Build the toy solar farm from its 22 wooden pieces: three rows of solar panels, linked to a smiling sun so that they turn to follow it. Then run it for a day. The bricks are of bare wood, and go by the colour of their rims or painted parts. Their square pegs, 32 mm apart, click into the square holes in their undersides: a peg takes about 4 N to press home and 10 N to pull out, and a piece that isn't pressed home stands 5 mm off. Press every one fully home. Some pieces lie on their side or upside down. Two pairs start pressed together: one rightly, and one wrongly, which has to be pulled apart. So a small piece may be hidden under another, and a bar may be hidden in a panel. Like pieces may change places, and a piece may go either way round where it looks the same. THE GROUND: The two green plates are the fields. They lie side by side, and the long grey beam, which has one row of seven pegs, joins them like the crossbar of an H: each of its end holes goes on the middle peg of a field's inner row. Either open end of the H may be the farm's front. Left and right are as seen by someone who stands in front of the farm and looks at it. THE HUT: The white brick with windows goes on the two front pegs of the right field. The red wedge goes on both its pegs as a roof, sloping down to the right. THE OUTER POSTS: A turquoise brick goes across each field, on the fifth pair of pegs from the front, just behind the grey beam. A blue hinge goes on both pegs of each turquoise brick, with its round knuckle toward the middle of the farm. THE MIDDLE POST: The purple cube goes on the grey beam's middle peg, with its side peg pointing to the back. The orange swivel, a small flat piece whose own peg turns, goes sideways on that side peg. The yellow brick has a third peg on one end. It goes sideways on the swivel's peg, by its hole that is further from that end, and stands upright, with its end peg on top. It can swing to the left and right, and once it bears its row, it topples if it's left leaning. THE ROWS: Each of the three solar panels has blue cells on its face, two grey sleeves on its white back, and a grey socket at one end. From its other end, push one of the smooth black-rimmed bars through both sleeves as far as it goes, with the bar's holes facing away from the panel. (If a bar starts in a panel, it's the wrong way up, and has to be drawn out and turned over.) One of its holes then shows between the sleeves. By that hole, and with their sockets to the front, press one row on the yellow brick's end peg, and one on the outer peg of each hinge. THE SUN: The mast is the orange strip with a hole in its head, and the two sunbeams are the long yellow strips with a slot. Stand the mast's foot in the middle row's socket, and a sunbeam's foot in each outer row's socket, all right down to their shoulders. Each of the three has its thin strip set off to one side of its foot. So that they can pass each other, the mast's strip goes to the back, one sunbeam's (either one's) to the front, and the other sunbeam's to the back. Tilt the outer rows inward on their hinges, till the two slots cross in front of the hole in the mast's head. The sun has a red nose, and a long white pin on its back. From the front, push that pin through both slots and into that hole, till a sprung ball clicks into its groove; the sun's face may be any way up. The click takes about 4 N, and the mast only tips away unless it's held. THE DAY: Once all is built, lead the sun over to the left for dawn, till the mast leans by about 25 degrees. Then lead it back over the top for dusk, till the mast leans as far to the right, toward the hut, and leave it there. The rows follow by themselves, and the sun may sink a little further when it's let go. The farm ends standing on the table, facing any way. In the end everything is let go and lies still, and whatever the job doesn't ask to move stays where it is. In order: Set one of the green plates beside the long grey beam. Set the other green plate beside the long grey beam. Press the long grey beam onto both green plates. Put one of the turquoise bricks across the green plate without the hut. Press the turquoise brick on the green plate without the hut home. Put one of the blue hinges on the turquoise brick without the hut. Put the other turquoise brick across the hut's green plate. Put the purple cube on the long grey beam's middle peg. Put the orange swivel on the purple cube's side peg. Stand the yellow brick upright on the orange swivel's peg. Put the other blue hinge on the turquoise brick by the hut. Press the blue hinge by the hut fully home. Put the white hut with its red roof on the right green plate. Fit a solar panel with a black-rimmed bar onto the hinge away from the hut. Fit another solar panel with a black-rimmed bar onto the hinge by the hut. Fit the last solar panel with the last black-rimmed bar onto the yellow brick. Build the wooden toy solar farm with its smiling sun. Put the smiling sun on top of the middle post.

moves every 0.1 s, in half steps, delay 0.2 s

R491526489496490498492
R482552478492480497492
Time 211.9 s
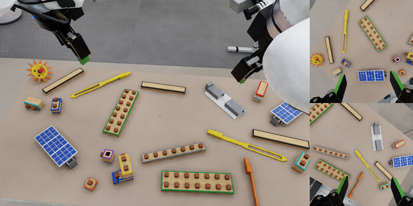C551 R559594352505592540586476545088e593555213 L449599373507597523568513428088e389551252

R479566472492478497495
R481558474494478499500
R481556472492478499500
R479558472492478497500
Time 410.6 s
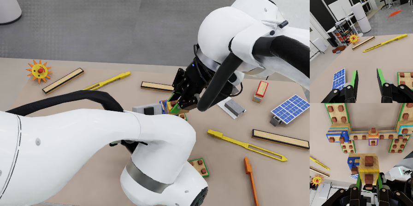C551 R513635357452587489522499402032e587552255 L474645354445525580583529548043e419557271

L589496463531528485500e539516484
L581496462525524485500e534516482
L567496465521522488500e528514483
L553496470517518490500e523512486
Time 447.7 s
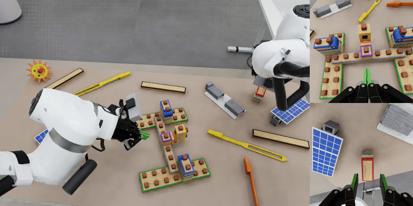C551 R607661406511597521413499550049e592561279 L494664349569570515522500402000e393551271

R507506505
hold
Re510500499
Re510500499
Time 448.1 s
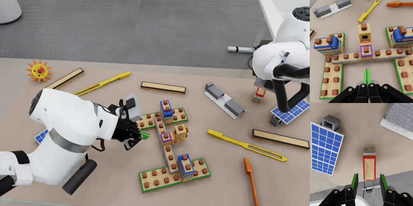C551 R608662407512597522413500549049e592561280 L494664349569570515522500402000e393551271

hold
hold
R496500498
hold
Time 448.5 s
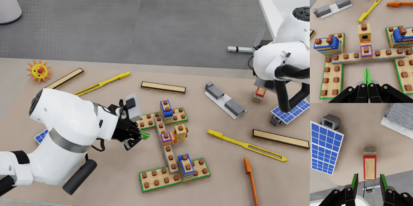C551 R608663408513597522413500549049e593561280 L494664349569570515522500402000e393551271

hold
hold
hold
hold
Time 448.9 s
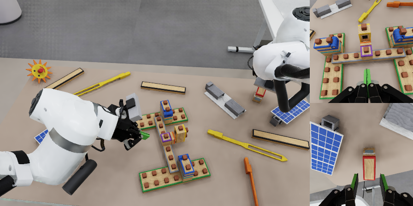C551 R608663408512597522413500549049e593561280 L494664349569570515522500402000e393551271

hold
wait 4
R503524508500498498500
R507550513
R508556519
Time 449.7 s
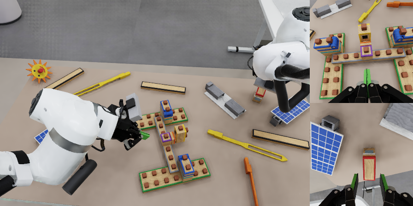C551 R608663407513597522413500549049e593562281 L494664349569570515522500402000e393551271

R506542516
R501518510
R501514508
R501512508
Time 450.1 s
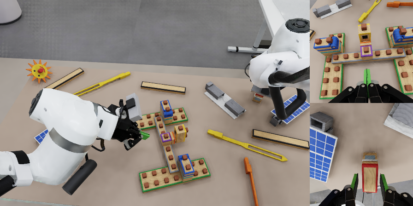C551 R610672410513597522413501549049e593565286 L494664349569570515522500402000e393551271

R501508506
R498502504500498502492e514502503
R500502504500498502492e514502503
R504502504500498500460
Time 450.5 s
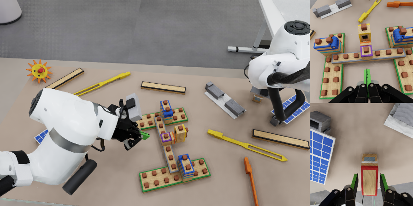C551 R610674410513597522412501548047e593565287 L494664349569570515522500402000e393551271

R498502502500500500460
R496502502500500500463
R502502502500500500468
R504494502500500500468
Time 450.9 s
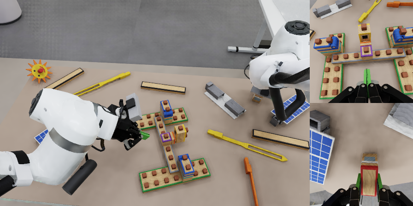C551 R610674410512597522412500548032e595565287 L494664349569570515522500402000e393551271

R500486502500500500468
R500450500
R498418496
R497438494
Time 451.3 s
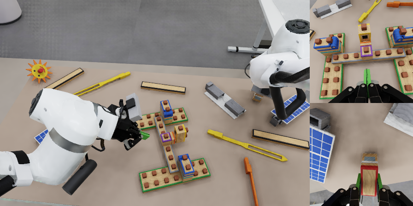C551 R610672411513597522412500548032e595565286 L494664349569570515522500402000e393551271

R496484496
R498516502
R500504502
R500492498
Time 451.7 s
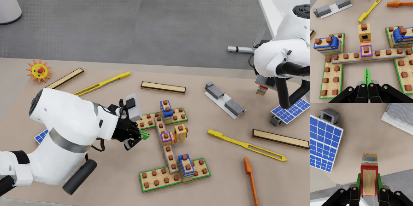C551 R610663410513597522412501548032e595563283 L494664349569570515522500402000e393551271

R500496498
hold
hold
hold
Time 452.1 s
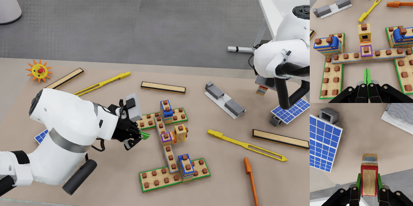C551 R610663410513597522412501548032e595563283 L494664349569570515522500402000e393551271

hold
R498482476500496500490 L496502519500502500540
R495464452500494500490 L492502537500504500540
R496454438500492500490 L489504547500508500540
R496458440500492500490 L490504543500508500537
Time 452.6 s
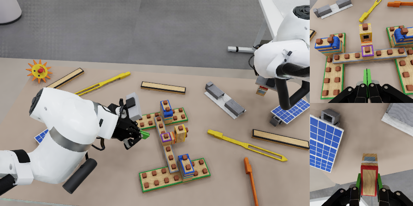C551 R609661408512597522411500546032e595562280 L494664352569570515521500402006e394551271

R495464446500494500490 L492504541500508500528
R495464446500494500490 L492504541500508500519
R494458442498492498490 L490504543498508500510
R496460442498492498490 L489502545498508500500
